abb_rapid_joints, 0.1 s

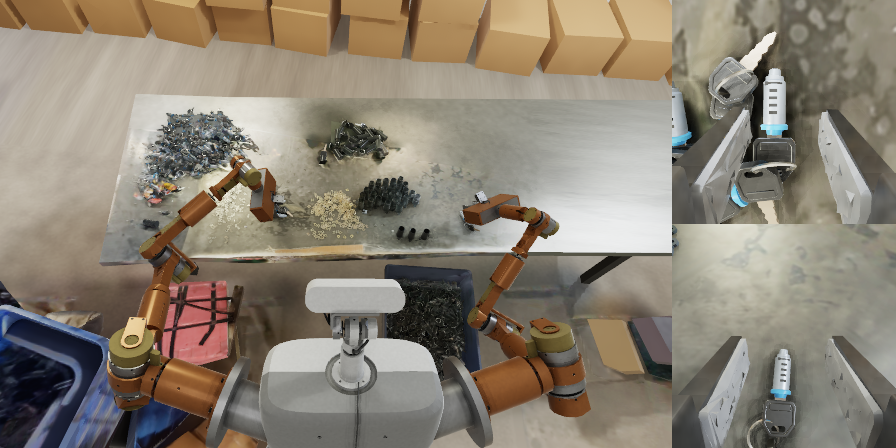R joints 153 -82 -44 -92 18 99 -47, 620 -457 79, 59 28 -76, 43 -90 -1, 32. L joints 0 68 -43 -66 -67 88 42, 612 217 48, 0 -30 -96, -100 1 0, 26. Camera -130 46 1284, 49 -3 -87, -1 -100 2
T_ROB_R: MoveAbsJ [153.1,-81.8,-43.7,-92.2,18.3,98.9,-47.3], vmax, fine, tool0;
T_ROB_R: g_MoveTo 31.9;
T_ROB_L: MoveAbsJ [-0.5,68.5,-42.9,-66.4,-67.1,88.0,42.4], vmax, fine, tool0;
T_ROB_L: g_MoveTo 26.4;

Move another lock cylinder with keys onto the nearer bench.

T_ROB_R: MoveAbsJ [152.9,-82.0,-43.7,-92.0,18.4,98.6,-47.5], vmax, fine, tool0;
T_ROB_R: g_MoveTo 31.4;
T_ROB_L: MoveAbsJ [0.0,68.8,-42.7,-66.2,-66.6,87.4,42.1], vmax, fine, tool0;
T_ROB_L: g_MoveTo 26.0;
